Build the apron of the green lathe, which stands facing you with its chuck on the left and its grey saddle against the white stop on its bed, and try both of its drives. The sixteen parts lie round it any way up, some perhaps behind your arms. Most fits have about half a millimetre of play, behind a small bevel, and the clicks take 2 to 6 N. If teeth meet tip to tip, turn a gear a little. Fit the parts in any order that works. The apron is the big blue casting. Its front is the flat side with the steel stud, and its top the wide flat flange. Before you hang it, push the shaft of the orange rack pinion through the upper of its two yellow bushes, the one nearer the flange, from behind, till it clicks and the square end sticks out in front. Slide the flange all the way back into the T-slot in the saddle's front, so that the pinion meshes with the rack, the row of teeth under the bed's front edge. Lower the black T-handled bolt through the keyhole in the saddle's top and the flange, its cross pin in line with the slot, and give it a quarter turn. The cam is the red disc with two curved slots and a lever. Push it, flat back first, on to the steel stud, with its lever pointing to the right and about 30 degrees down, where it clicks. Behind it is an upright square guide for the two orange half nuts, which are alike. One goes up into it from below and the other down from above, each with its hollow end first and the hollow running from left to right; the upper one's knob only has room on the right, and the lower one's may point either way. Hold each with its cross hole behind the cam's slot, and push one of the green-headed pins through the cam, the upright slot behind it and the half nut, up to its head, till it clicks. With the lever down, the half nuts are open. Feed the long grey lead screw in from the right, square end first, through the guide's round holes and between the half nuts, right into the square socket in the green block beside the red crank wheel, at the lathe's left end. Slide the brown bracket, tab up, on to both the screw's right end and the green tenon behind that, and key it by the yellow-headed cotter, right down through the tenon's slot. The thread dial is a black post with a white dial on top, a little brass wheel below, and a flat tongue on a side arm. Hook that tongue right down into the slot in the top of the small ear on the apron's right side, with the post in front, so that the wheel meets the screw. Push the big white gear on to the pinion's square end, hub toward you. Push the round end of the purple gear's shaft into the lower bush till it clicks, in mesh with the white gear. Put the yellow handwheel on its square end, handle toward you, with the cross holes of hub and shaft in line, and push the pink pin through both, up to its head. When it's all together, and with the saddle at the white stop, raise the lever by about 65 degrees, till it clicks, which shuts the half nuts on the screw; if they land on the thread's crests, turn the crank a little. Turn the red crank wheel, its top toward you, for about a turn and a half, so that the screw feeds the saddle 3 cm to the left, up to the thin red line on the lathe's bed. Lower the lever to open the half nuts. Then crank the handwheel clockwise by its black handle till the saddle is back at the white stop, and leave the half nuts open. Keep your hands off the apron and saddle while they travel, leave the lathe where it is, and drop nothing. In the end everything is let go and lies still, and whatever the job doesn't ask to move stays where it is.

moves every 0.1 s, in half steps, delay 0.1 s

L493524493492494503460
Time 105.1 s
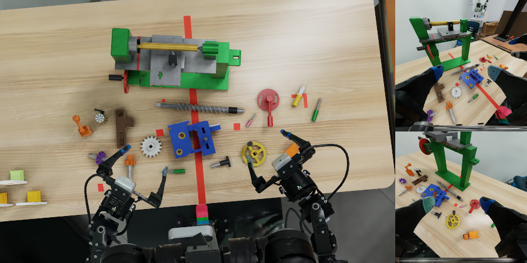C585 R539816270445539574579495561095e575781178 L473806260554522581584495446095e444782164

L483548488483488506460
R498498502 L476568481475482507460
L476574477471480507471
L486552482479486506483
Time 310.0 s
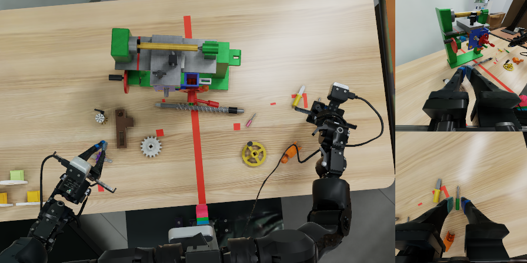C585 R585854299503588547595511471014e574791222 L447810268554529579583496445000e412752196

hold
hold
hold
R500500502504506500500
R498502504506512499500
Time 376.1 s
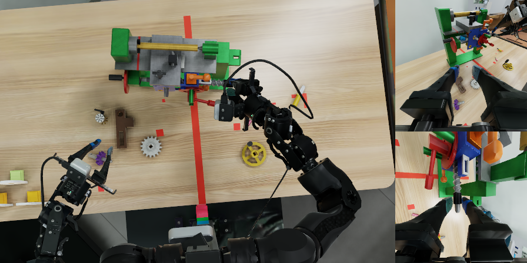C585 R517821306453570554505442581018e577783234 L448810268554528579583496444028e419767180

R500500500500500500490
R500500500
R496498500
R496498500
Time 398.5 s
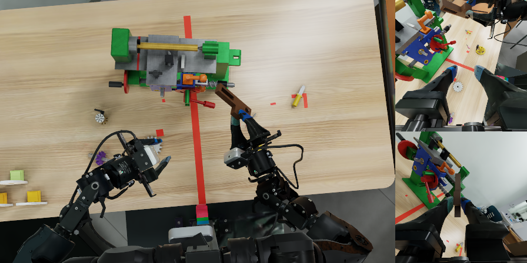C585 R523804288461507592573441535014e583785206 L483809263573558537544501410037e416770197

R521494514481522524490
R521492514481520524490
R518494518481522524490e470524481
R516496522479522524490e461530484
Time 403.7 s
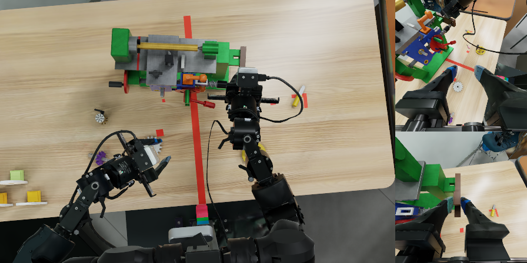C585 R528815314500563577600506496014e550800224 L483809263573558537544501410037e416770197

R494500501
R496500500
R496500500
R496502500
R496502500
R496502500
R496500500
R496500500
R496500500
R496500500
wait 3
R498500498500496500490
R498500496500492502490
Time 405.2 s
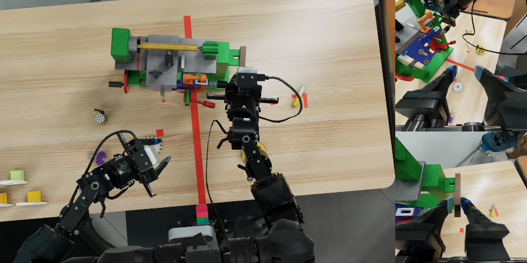C585 R527815314500563577600505496014e550800225 L483809263573558537544501410037e416770197

R492500497500494502490
R486496501
R484496500
R480500498
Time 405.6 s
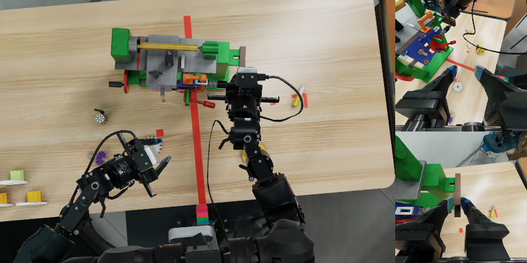C585 R528815314499563577600504497014e550800225 L483809263573558537544501410037e416770197

R474500499
R470500499
R500500500500500500490
R500500500
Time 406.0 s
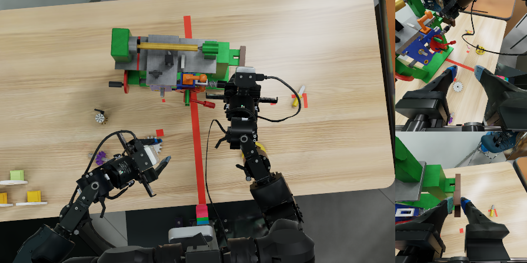C585 R527815314502563578600503495014e549800225 L483809263573558537544501410037e416770197

R500500498
hold
hold
hold
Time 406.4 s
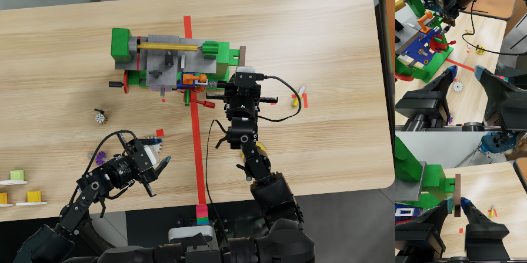C585 R527815314501563578600503496014e550800225 L483809263573558537544501410037e416770197

hold
hold
hold
hold
R502500498502498502490
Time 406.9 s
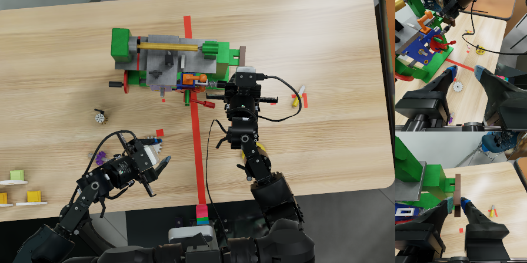C585 R527815314501563577600504496014e550800225 L483809263573558537544501410037e416770197

R505500494503494506490
R498498498504494504490
R492498499
R492494501
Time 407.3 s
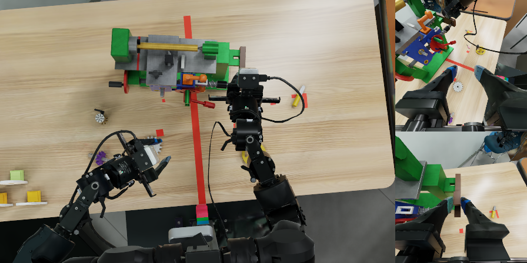C585 R528815314497562578600506499014e551800224 L483809263573558537544501410037e416770197

R492492499
R500500500
hold
hold
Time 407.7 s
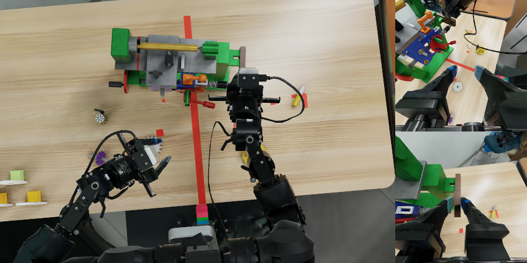C585 R528815314497563578600506499014e551800224 L483809263573558537544501410037e416770197

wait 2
R500498498
R502498496
R496498500
R492498501
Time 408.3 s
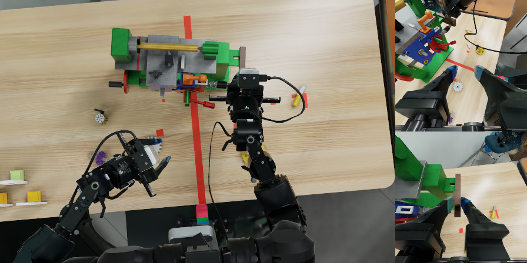C585 R528815313497562578600506499014e551800224 L483809263573558537544501410037e416770197

R492494501
R494492499
R492494501
R492498503
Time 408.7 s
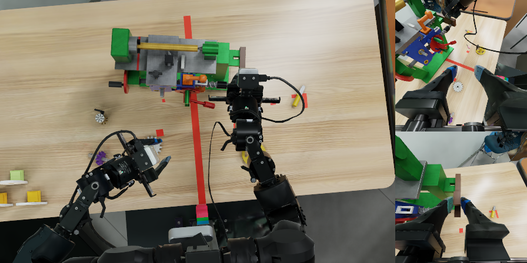C585 R528815313497563578600506499014e551800224 L483809263573558537544501410037e416770197

R492500497
R495500491
R494498497
R494494503
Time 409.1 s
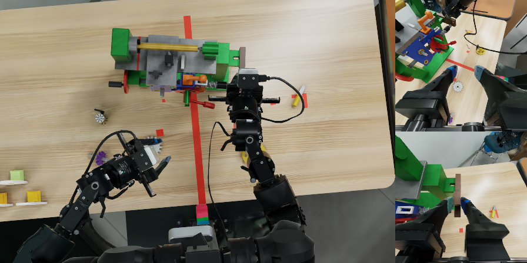C585 R528815313497562578600506499014e551800224 L483809263573558537544501410037e416770197

R488498503
R482500500
R480500500
R476500502
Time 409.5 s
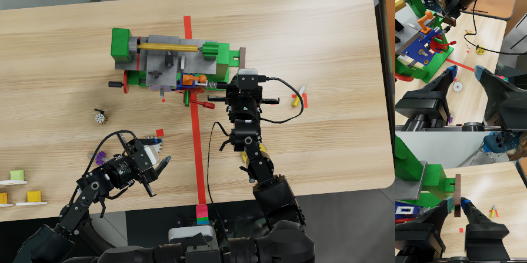C585 R527815313499562578600505497014e550800224 L483809263573558537544501410037e416770197

R470500501
R470500501
R500500500500500500490
hold
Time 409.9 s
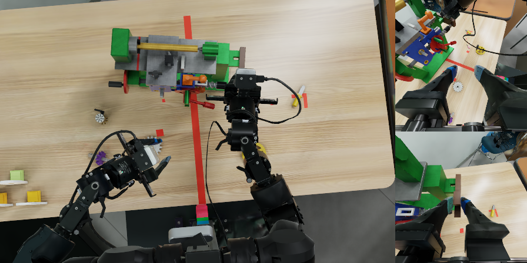C585 R527815313501562578600504496014e550800224 L483809263573558537544501410037e416770197

hold
hold
hold
R498500498502496500490
R499502494504492502490
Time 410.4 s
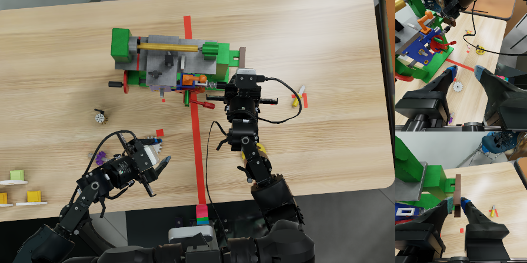C585 R527815313500562578600505496014e550800224 L483809263573558537544501410037e416770197

R492500497504494502490
R500500500500500500490
R500500500500500500490
hold
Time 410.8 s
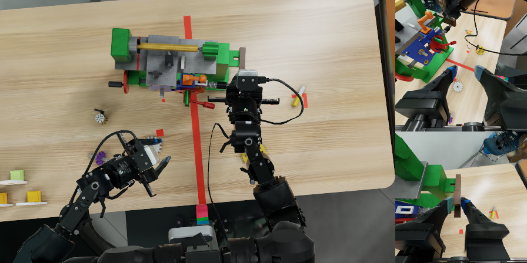C585 R527815313498561579600505499014e551800223 L483809263573558537544501410037e416770197

hold
R500500498
R502500496502498502490
R496500500
R492498501
R492496501
R492494497
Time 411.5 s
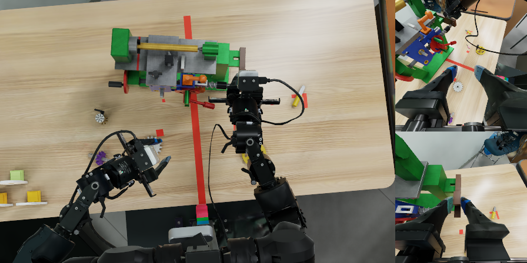C585 R528815313497560580600506499014e551800222 L483809263573558537544501410037e416770197

R492498499
R500500500
hold
hold
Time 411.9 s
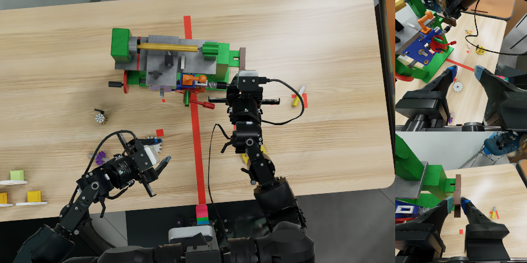C585 R528815313497560580600506499014e551800222 L483809263573558537544501410037e416770197

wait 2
R500500498
R502498496
R496498498
R490498501
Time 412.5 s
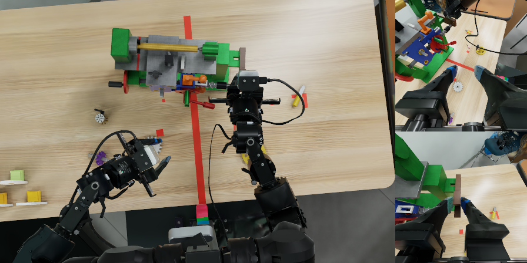C585 R528815313496560580600506500014e551800222 L483809263573558537544501410037e416770197

R492494501
R494492499
R494496501
R492498503
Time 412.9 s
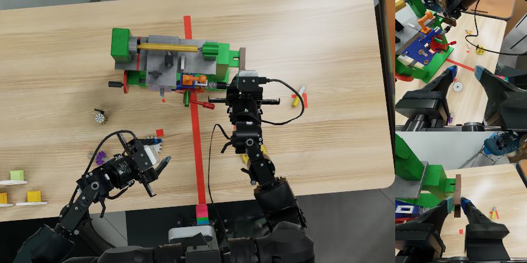C585 R527815313497561580600506499014e551800222 L483809263573558537544501410037e416770197

R494500497
R495502491
R494500495
R494496503
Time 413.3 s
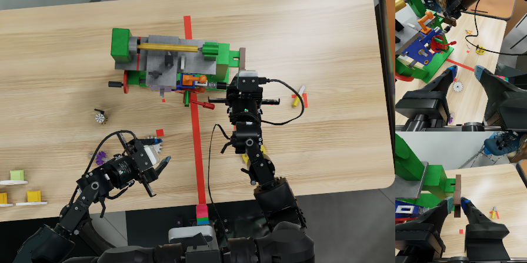C585 R527815313497560580600506499014e551800222 L483809263573558537544501410037e416770197

R488496503
R482500500
R480500500
R476500500
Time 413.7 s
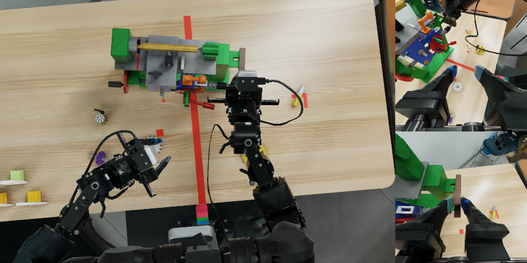C585 R527815313498560580600505498014e551800222 L483809263573558537544501410037e416770197

R470500501
R470502501
R466502501500494502490
R466502499500494502490
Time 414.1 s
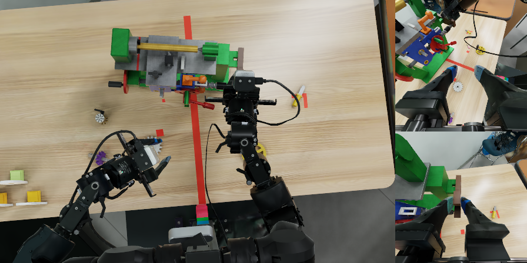C585 R525815313498559580600504499014e549800223 L483809263573558537544501410037e416770197

R474502497
R470502499497496506490
R500500500500500500490
hold
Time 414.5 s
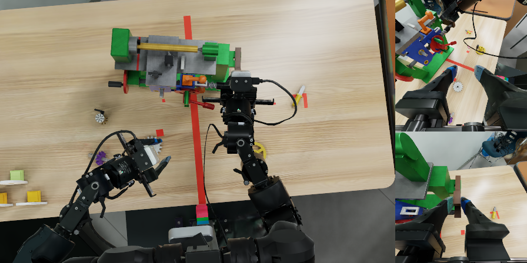C585 R525815313500559581600503498014e549800223 L483809263573558537544501410037e416770197

hold
hold
hold
R498502498504502504490
R499504494509504509490
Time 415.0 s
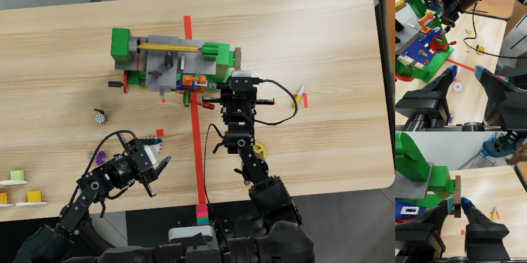C585 R524815313499559581600504499014e549800223 L483809263573558537544501410037e416770197

R494502495507504507490
R500500500500500500490
R500500500500500500490
R502502500
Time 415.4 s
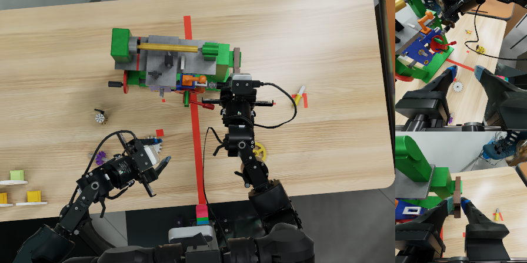C585 R524814313498555583600507498014e549801221 L483809263573558537544501410037e416770197

R504502502
R506500505
R506502503
R506504501
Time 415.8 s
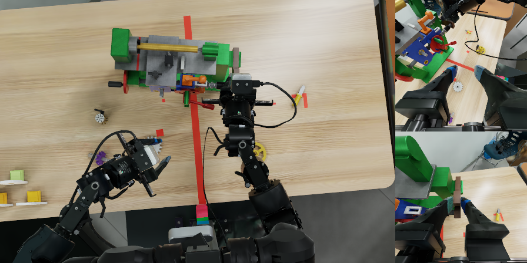C585 R523814313497555583600507499014e549801221 L483809263573558537544501410037e416770197

R506504501
R508506499502506496490
R507510495507508495490
R500504496507506495490
R496502500
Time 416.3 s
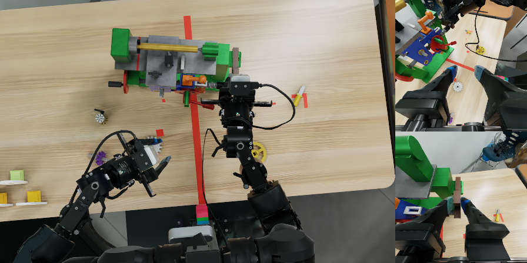C585 R523814313498553585600506498014e549801220 L483809263573558537544501410037e416770197

R500500500500500500490
R500500500
hold
hold
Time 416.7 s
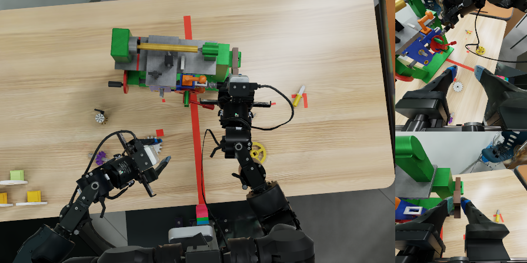C585 R523814313499552585600505498014e548801220 L483809263573558537544501410037e416770197

hold
R500502496502502496490
R500502496506502497490
R496498498506502497490
R500500500500500500490
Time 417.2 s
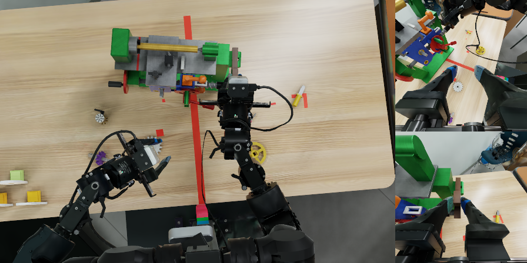C585 R523814313500550586600504498014e548801220 L483809263573558537544501410037e416770197

hold
hold
hold
hold
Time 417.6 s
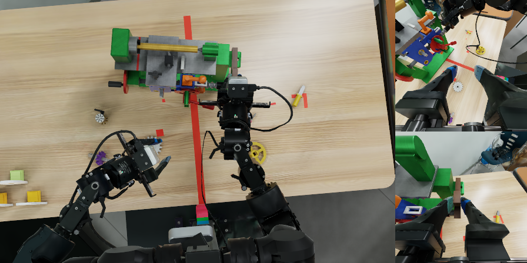C585 R523814313499550587600504498014e548801219 L483809263573558537544501410037e416770197

R502502496504502500490
R505500494508502501490
R500500496508502499490
R496500500
R496496500
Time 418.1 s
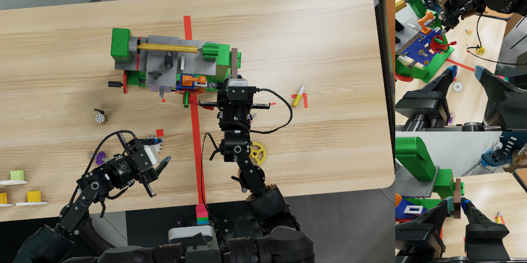C585 R522814313499547588600505498014e548801218 L483809263573558537544501410037e416770197

R498494500
R498496502
R498498504
R498500498
